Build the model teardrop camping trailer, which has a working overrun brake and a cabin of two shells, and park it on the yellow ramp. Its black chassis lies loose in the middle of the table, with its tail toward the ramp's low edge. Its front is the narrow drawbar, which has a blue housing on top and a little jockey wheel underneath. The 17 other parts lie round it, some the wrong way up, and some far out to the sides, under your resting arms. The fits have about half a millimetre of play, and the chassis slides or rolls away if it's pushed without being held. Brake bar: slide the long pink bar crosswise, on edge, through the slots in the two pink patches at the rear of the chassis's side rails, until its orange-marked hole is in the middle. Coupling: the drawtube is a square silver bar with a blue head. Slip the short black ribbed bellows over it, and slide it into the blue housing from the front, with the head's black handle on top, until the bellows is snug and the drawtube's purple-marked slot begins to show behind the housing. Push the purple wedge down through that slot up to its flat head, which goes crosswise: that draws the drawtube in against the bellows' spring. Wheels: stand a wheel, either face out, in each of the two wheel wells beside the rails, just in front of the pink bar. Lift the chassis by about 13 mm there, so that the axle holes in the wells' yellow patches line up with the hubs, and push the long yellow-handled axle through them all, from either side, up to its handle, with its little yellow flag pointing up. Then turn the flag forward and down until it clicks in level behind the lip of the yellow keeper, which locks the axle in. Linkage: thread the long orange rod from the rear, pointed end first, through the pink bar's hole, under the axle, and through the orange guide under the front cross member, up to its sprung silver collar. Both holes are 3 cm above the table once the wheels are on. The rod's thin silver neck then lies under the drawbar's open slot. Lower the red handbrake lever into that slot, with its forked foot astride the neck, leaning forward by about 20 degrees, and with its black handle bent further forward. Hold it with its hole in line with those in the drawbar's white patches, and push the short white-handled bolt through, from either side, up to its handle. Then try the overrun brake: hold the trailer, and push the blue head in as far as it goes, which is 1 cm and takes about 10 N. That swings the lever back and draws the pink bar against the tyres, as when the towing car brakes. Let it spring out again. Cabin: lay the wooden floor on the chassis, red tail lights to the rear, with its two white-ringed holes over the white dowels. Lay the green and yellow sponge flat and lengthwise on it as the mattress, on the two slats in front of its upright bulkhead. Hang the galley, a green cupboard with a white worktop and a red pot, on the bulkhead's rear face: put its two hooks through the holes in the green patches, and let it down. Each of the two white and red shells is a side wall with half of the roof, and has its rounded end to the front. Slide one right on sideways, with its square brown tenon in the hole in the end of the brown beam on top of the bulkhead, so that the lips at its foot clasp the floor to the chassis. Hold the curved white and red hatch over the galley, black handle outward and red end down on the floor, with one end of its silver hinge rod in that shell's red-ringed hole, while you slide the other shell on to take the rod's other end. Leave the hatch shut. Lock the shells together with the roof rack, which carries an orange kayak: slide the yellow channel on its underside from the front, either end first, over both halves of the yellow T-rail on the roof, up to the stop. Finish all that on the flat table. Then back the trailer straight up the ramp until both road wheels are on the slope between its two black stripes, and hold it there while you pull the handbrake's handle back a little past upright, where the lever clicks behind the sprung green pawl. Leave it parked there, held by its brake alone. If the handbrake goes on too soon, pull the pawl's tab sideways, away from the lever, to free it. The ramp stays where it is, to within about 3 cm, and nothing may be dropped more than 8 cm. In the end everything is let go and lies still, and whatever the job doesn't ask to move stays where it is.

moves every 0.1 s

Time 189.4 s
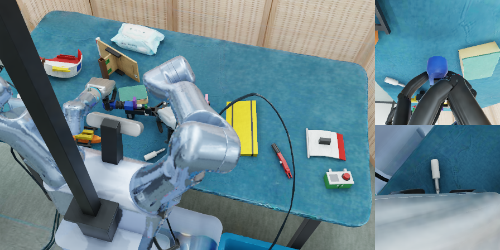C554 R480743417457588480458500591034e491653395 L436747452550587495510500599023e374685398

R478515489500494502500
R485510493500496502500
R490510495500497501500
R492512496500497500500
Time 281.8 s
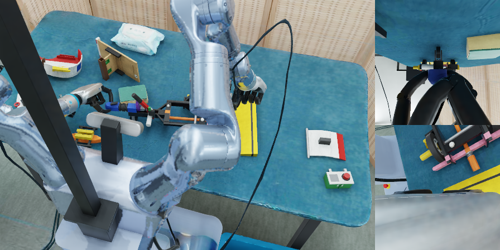C554 R535721429450585483545542578014e509602391 L435747449586550491511500599027e355672392

R491501507504510508500e504501501
R491501507504511508500e505501500
R490500509505512509500e505501500
R490499510506514511500e506501500
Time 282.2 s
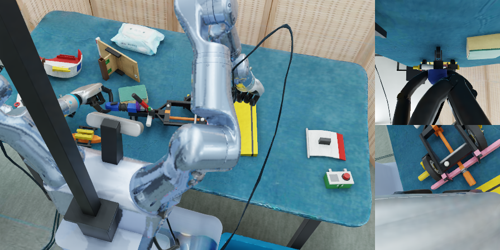C554 R531721433437578499553543573014e510603391 L435747449586550491511500599027e355672392

R490498511506515511500e506501500
R490497511506516512500e506501500
R490496513507517513500e507501500
R491496513507517513500e508502500
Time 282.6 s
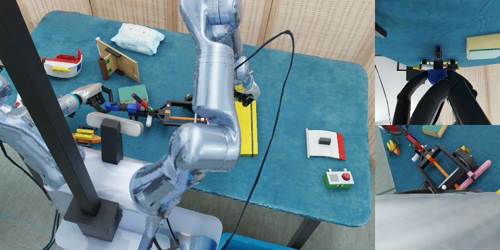C554 R527719438427565522561547564014e513603391 L435747449586550491511500599027e355672392

R492494515507520515500e507502500
R494493516507521515500e507502500
R496493516508520515500e508502500
R498491518509522517500e509502500
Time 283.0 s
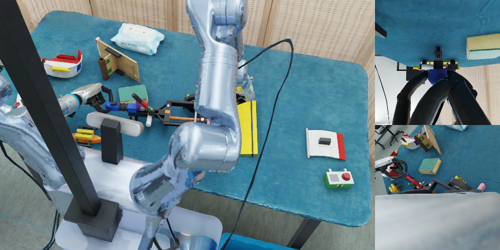C554 R525716445426543551567555550014e516604391 L435747449586550491511500599027e355672392

R501490516508522517500e509501499
R503489516507523517500e509501499
R505489516508524517500e509501499
R508489515509525518500e509502499
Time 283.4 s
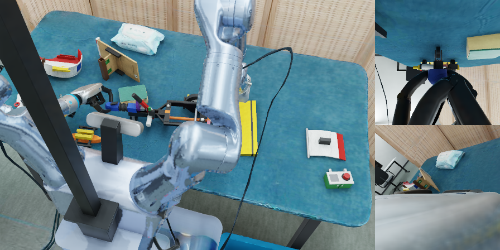C554 R526711452441517579565568534014e519604391 L435747449586550491511500599027e355672392

R511489513509526519500e510502499
R514489511508526519500e510501498
R516489510508527520500e510501498
R518490508508527520500e510501498
